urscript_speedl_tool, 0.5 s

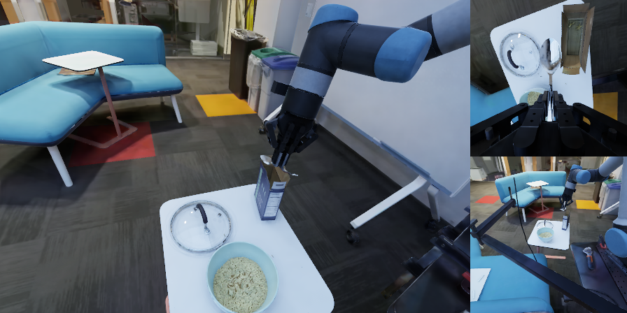R 137 298 420, -17 96 -23, 97 20 13, 7. Camera 543, 6 59 81, 99 -11 0

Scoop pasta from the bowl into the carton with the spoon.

speedl(in_tool([0.000, 0.000, 0.001, 0.00, 0.00, 0.00]), a=5)
rq_move(254)
